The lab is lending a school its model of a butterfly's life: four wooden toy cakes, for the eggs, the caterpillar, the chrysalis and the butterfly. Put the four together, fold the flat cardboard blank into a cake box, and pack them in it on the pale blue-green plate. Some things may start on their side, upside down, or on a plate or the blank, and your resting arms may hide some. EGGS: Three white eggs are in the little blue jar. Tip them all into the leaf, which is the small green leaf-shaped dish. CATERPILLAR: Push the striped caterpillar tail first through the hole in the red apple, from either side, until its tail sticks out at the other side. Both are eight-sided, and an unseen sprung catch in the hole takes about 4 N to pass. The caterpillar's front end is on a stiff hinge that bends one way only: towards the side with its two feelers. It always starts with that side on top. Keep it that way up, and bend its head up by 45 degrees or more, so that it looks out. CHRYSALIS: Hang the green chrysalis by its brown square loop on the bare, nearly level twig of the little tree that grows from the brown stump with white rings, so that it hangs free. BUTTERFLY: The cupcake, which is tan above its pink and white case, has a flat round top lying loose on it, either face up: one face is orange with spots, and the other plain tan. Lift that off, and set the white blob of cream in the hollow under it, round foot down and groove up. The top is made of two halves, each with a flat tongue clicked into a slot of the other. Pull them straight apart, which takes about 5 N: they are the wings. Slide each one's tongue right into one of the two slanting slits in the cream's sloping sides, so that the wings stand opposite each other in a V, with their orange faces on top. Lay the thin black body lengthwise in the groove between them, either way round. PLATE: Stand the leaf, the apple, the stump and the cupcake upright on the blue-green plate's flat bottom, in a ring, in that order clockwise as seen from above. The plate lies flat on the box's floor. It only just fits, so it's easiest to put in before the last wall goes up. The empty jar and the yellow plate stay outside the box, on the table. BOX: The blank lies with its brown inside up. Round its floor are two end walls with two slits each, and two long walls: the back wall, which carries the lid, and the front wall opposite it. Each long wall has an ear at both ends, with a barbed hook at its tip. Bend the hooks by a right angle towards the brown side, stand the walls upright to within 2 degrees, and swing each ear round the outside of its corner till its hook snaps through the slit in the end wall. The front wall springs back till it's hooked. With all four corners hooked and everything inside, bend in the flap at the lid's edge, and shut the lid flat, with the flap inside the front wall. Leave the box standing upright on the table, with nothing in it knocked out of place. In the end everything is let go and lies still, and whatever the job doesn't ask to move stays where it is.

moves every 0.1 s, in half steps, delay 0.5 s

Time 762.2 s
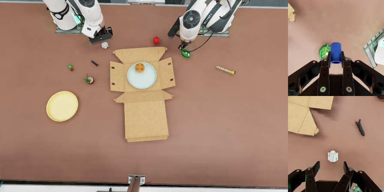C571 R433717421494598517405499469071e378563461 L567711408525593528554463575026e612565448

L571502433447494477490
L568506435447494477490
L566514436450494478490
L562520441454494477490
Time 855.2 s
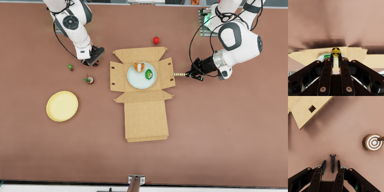C571 R418732390501600501436501423036e380569436 L558706355442582502494499400013e617568433

L488496493
hold
L504498502
L504496502
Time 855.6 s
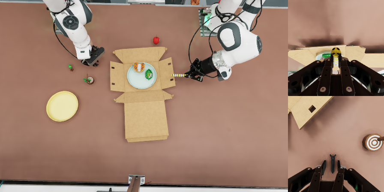C571 R418732390501600501436501423036e380569436 L555704352441581502496499400013e617568431

L502496503
L499496503
L499496503
L499496503
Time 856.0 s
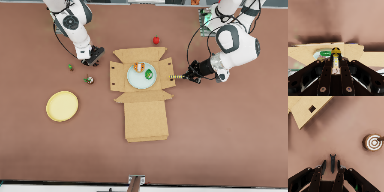C571 R418732390501600501436501423036e380569436 L554704351440580502497501400013e617569430

L501496502
L501496502
L501496502
L501496502
L501496502
L501496502
L501496502
L502498503
L502498503
L502500503
L503502505
L503502505
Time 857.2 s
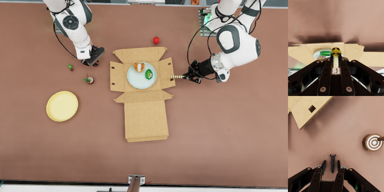C571 R418732390501600501436501423036e380569436 L554704351440580503497501400013e617569430

L503502505
R500498500 L503502505
R500496500 L502500503
R500496500
R500496500
R500496500500500500464
R500496500500500500464
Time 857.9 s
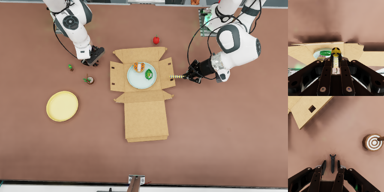C571 R418732390501600501436501423036e380569436 L554704351440580502497501400013e617569430

R500496500500500500464
R501496502500500500479
R502498503500500500491
R499498503500500500491
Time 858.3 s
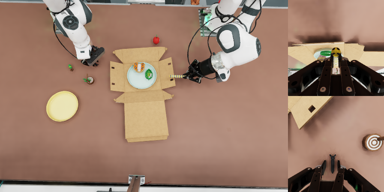C571 R418732389501600501436501423036e380569436 L554704351440580502497500400013e617569431

R498498501500500500491
hold
hold
hold
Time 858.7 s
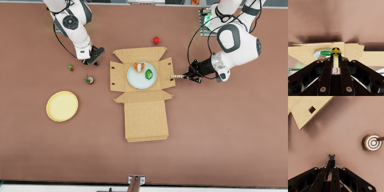C571 R419732389501600501436501423009e380569437 L554704351440580502497500400013e617569431

hold
R500462500
R502428499
R533398493500510500491
R562380486498522501491
R585402481497528502491
R599432479497534502491
R606462480500536500491
R580490484502526499491
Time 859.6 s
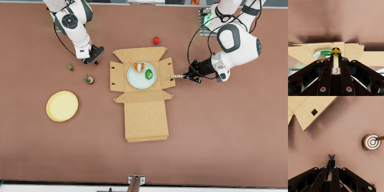C571 R421724390501600502433502425009e378567443 L554704351440580502497500400013e617569431

R581498479503526501491
R586502475503528501491
R601500473503532501491
R584506475504522502491
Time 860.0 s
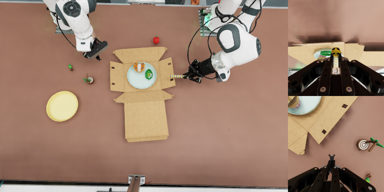C571 R433711388501600499422500437009e377564452 L554704351440580502497500400013e617569431

R587506473502524503491
R590504470502526503491
R602502466502532503491
R581506471501524502491
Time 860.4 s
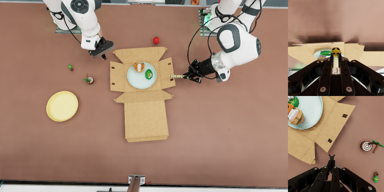C571 R441709387502600500415501448009e379564451 L554704351440580502497500400013e617569431

R585506469499524503491
R587508468500526504491
R599504465500532504491
R579508468500524504491
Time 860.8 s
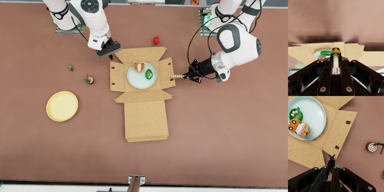C571 R453706385502600500408502460009e382566447 L554704351440580502497500400013e617569431

R583510466500524504491
R585510462499528506491
R594508458499532506491
R575512461499524506491
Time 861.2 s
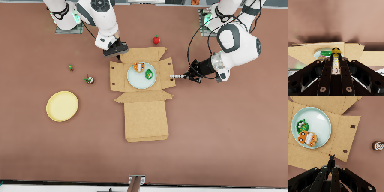C571 R466703384503600501403503475009e386568442 L554704351440580502497500400013e617569431

R577520460499524506491
R571528459497524507491
R571530459497526507491
R568532461497522507491
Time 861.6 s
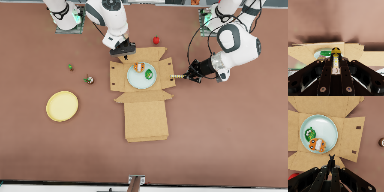C571 R475701382503600501401503487009e390571439 L554704351440580502497500400013e617569431

R553532464497516507491
R535540466494510506491
R522548467494508506491
R514552470494506506491
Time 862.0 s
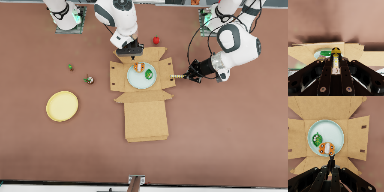C571 R487699381504600502400504501009e395575435 L554704351440580502497500400013e617569431

R512552471494504506491
R517550470493504504491
R517548470493504504491
R518548469493504504491
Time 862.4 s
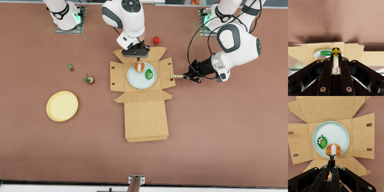C571 R491701380503600503400503506009e398577433 L554704351440580502497500400013e617569431

R517546470493502504491
R517540470492502503491
R515536471492502503491
R513532472492502503491
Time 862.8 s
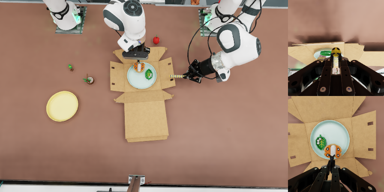C571 R491704380502600503400502508009e400579431 L554704351440580502497500400013e617569431

R512530471492502503491
R512530471492502503491
R512530478495500503491
R510524486
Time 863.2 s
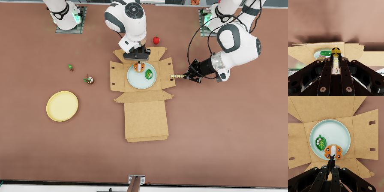C571 R492706380502600504400502508009e401580430 L554704351440580502497500400013e617569431

R506514491
R502502496
R499494498
R496490500
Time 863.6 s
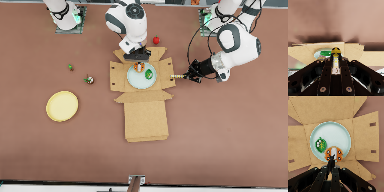C571 R493709377501600501400501509009e402582429 L554704351440580502497500400013e617569431

R495492503
R493492504
R492494505
R492494505
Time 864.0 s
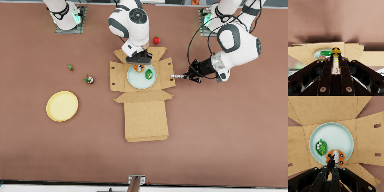C571 R494711376501600501400501509009e404584428 L554704351440580502497500400013e617569431

R492494505
R492496505
R490498506
R492500505
R493500504
hold
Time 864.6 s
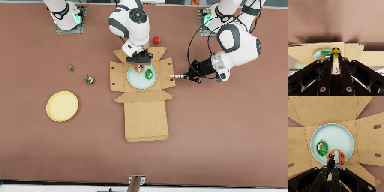C571 R494710375501600500400501509009e404584428 L554704351440580502497500400013e617569431

hold
hold
hold
hold
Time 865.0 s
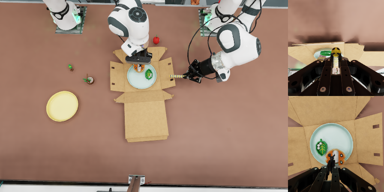C571 R493710376501600500400501508009e404583429 L554704351440580502497500400013e617569431

R494516499
R487532499500498500491
R486544497
R493550493
R502546492
R510542489
R512534490
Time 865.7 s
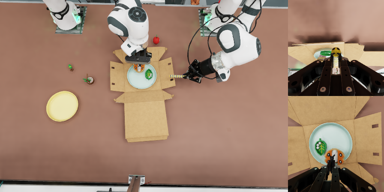C571 R492711377499600501400499508009e403583429 L554704351440580502497500400013e617569431

R514524489
R514518489
R514514489
R514514489
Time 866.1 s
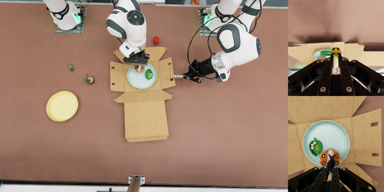C571 R490715377499600501400499508009e404583428 L554704351440580502497500400013e617569431

R514514489
R512514490498498497514
R510512494499498498511
R508508495499498498511
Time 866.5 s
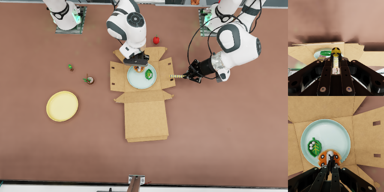C571 R490716377499600501400499508009e404584427 L554704351440580502497500400013e617569431

R507502496
R503498498
hold
hold
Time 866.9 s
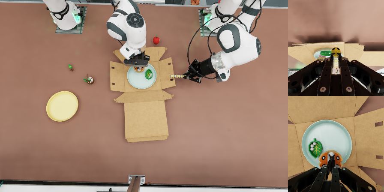C571 R491718376500600500400500508017e405585427 L554704351440580502497500400013e617569431

hold
hold
hold
hold
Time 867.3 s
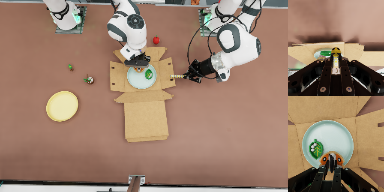C571 R491718376501600500400501508020e405586426 L554704351440580502497500400013e617569431

hold
R499472503
R499444503
R507428519504488502500
R514416541506476506500
R524436563509464506508
R531462575510458505508
R534488578513454506513
R533504577512454507506
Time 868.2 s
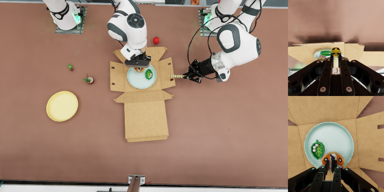C571 R492713375500600499400500503020e404584428 L554704351440580502497500400013e617569431

R537510572513454509510
R540514569512452507506
R543516567512452507510
R544516565512450507506
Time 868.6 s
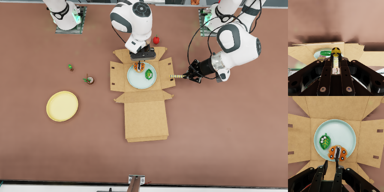C571 R497707383498600501401498484028e404583430 L554704351440580502497500400013e617569431

R544516565510450508510
R544514565510452508506
R544514565510452508509
R544512565511452510505
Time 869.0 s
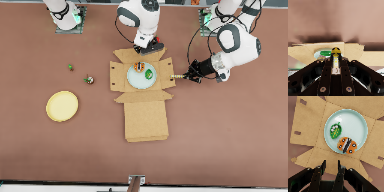C571 R501708394494600505408496460038e408585430 L554704351440580502497500400013e617569431

R544512565513450509510
R546512563512450507506
R546514563512452507510
R544514565510452508505
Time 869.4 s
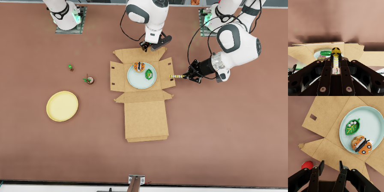C571 R508711404488599506424495435050e413589430 L554704351440580502497500400013e617569431

R543514563510454508509
R540512558510460508506
R534508549509466506505
R523506533508478505500
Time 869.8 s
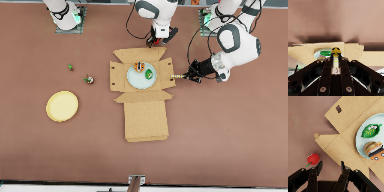C571 R513712414482598507444495417060e419594431 L554704351440580502497500400013e617569431

R519504526507482503505
R516502521507484503505
R514500522507484503505
R513500525507484503500
